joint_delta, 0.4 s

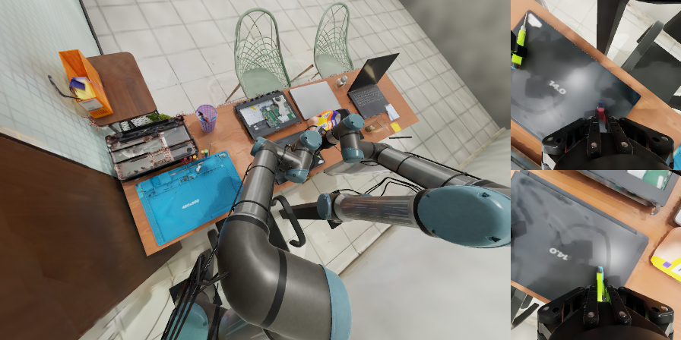R joints 62 -96 142 -136 -90 124, 350 -432 37, -1 0 -100, 48 -88 0, 14. L joints -139 -126 -85 -59 90 -86, 351 -203 40, 0 0 -100, -61 79 0, 13. Camera 252 203 822, 16 -32 -94, -44 -87 22

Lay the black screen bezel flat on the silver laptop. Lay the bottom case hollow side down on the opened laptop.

R500461478560500500531 L500516517465500500525
